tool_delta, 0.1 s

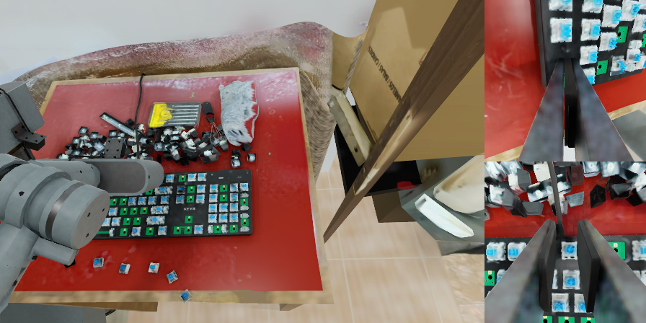R -242 465 247, -8 87 48, 100 9 0, 16. L -449 474 243, 0 90 -43, 0 -43 -90, 0. Camera 505, -7 87 49, 100 8 0

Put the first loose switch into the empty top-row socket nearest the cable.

R499499500499500499507
